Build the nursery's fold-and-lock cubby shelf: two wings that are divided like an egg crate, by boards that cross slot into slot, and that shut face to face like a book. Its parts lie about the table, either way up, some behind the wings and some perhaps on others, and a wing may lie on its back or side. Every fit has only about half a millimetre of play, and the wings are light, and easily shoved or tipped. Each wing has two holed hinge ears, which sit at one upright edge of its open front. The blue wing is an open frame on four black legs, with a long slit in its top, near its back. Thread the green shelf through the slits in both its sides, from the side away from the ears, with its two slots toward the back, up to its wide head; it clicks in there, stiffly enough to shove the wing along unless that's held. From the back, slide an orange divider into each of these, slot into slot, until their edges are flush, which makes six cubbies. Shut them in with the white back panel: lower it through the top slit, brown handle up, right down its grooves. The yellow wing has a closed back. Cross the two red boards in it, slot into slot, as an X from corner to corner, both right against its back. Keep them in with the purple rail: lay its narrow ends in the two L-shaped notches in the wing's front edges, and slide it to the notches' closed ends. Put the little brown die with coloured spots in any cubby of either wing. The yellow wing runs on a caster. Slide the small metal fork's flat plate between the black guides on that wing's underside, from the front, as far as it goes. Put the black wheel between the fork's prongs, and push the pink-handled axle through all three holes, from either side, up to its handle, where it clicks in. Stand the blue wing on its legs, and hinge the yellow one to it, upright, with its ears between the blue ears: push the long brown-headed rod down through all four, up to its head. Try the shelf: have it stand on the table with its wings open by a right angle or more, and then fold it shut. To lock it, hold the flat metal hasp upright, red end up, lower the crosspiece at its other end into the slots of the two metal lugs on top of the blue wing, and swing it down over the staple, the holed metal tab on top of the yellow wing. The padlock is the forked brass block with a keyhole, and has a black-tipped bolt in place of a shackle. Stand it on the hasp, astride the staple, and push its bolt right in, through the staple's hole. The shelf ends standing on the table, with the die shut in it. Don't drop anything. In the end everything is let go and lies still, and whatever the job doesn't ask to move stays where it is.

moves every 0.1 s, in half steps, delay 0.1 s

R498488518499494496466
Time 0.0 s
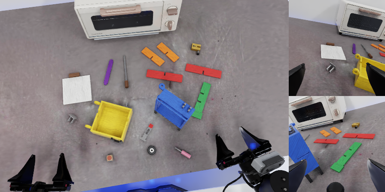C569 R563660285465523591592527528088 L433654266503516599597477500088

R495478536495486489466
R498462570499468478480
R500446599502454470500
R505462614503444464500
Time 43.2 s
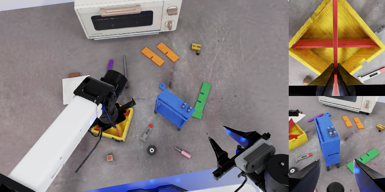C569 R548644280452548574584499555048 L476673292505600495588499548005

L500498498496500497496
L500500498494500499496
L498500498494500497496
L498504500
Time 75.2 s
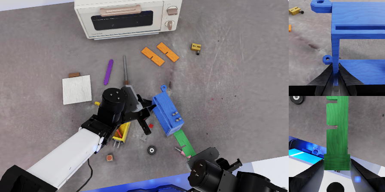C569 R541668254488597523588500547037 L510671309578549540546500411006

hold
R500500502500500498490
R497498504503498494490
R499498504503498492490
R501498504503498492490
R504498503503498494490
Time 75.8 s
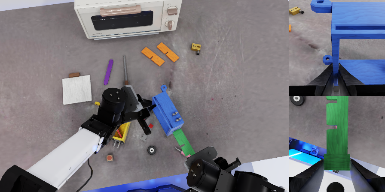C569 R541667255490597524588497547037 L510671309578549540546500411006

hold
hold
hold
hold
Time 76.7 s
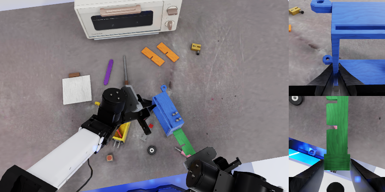C569 R541667255492597525588495548037 L510671309578549540546500411006

R495500505
R495500507
R495500509
R495498509
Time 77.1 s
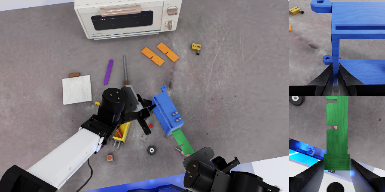C569 R541667256493596526587494549037 L510671309578549540546500411006

R492498513
R490500517 L505500497
R488500516 L505500495
R485498518 L507500493
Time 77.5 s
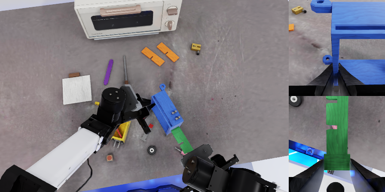C569 R541668257494597524587493549037 L509671310577549541547500412006

R483496522503500505490 L507500493
R500500500500500500490 L507500493
R500500500500500500490 L507500491
L505500493
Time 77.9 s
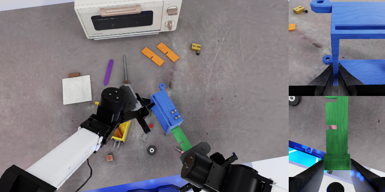C569 R541668258496597523587492550037 L509671310576549542548500412006

L505500495
L505500495
L503500494
R500498500 L503500496
R502496498498502500490 L503500496
R502496498 L503500496
hold
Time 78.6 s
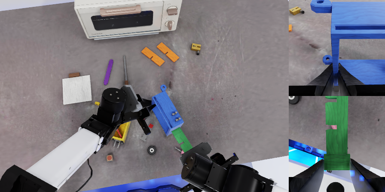C569 R541668257496598522586492550037 L510671309577549540546500411006

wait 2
R500498500502502500490
R499498496502504498490
R499496496502506498490
R501496496503506496490
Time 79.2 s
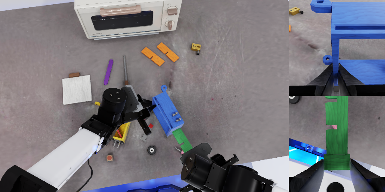C569 R541667256497598521587492548037 L510671308578549539545500411006

R502498500 L497500504
R501498506 L497500506
R501498510 L497500506
R498500512 L495500505
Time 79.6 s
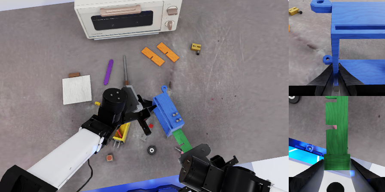C569 R540667256498598521588492546037 L511671308578549539545499411006

R496500516 L495500503
R493500519
R491498521
R491498521 L503500496
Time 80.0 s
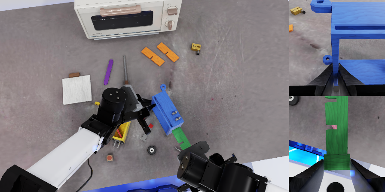C569 R540667257499598520588491546037 L510671309577549541547500412006

R500500500500500500490 L505500495
R500500500 L505500493
L505500495
L503500494
R497500506 L503500494
R495500509 L503500496
R494500513 L505498497
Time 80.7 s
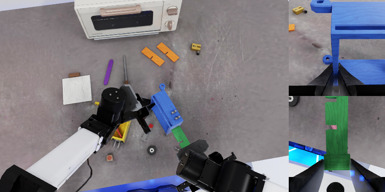C569 R540667258500598519588491546037 L509671310577549541548500412006

R492500517 L503500496
R489498523 L503498496
R488498527506498501490 L505498497
R486496528510498501490 L505500497
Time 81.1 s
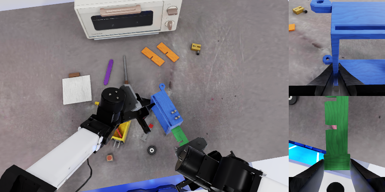C569 R540668258501599516588492546037 L509671310576549542548500412006

R485494532512498504490 L505498495
R483494536512498504490 L507498493
R481494538514498504490 L507500493
R480494540516498504490 L509500493
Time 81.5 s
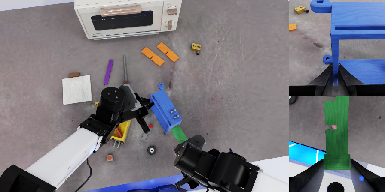C569 R540668259502599514588492547037 L508671310576549542548500412006

R478492541515498506490 L509498491
R476490545515498506490 L512498489500506498495
R475490547517500506490 L512498487500506498495
R473490547519500509490 L514500486500508498495
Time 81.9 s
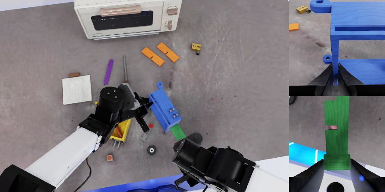C569 R540668260503599512587491548037 L508671311575549543549501413006

R471490549519500509490 L516500486498508498495
R471490552519500509490 L516500484498508498495
R468488554521500509490 L519500482498510498495
R468488554521500511490 L519500478498510498495
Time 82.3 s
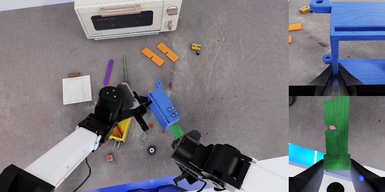C569 R539669261505599511587491549037 L507671312575549545551501414006

R466488556523500511490 L521500477498512498495
R466486558523500511490 L523500477496512497495
R463486562525500511490 L524500475496512497495
R463486562525500511490 L526502471497514495495
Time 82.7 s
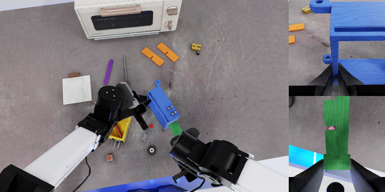C569 R539669262506599510586490549037 L506671313574549546552503415006

R461486563526500514490 L526502469495514495495
R459484565526500514490 L528502470495516495495
R458484567526500514490 L529502468495516495495
R456484569528500516490 L531504464495518495495
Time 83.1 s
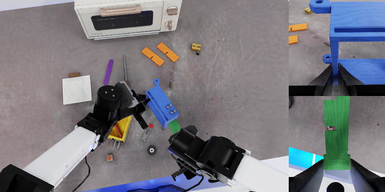C569 R539669264507599509586490550037 L505671314573549548553503415006

R456484569528500516490 L533504462495518495495
R454484570528500516490 L536504461495520495495
R452482572530500516490 L536504461495520495495
R452482570530500518490 L538504459493520495495
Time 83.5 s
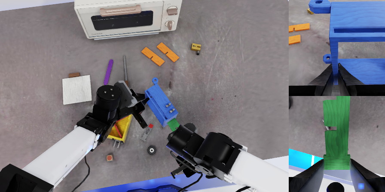C569 R539669265508599508585489551037 L505671315572549549554504416006

R454482568532500519490 L538504457493522495495
R454482566532500519490 L539504455493522495495
R453482566532500519490 L541504455493522495495
R453482566532500519490 L541506455493522495495
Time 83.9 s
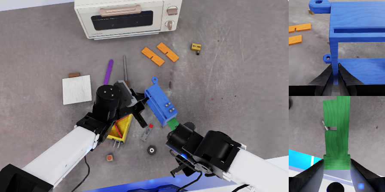C569 R539670265508599507585489551037 L504671315572549550555504416006

R453482566532502519490 L541506455493522495495
R453482566532502519490 L541506455493522495495
R453480566532500519490 L541506455493522495495
R460482557524500515490 L541504455493522495495
R467484550517498510490 L541504455493522495495
R464484554518498513490 L541506453493522495495
R460486557520498513490 L541506453491522495495
R457488561522498515490 L541506455493522495495
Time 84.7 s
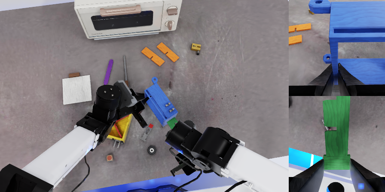C569 R539669265510599504585489552037 L504671315572549550555504417006

R455488564524498515490 L541506455493522495495
R452486568526498518490 L541504453493522495495
R450486572528498518490 L541504453493522495495
R447486574528498520490 L541504453493524495495
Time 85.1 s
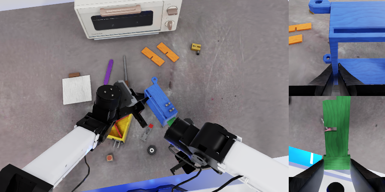C569 R539668266512599501584489553037 L504671315571549550555504417006

R445486577530498520490 L543504453493524495495
R443484579530498520490 L543506451491524493495
R441484579529498522490 L545506450491526493495
R440484581531498522490 L548506448491526493495
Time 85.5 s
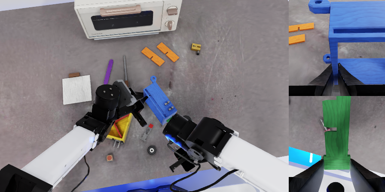C569 R539668267513599499584490553037 L503670316570549551557505418006

R438484580533500525490 L550506444491528493495
R438484582533498525490 L550506444491528493495
R436486586533498525490 L550506442491528493495
R433484588533498525490 L552506443491530493495
